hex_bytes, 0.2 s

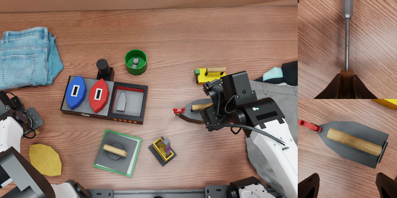R 198 744 228, -15 94 29, 89 0 46, 67. L -410 850 221, -20 94 26, 80 0 60, 16. Camera 893, 0 94 34, 100 0 0

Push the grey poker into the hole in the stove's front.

80080080080080080046B74981D6EE7D8827869FFF
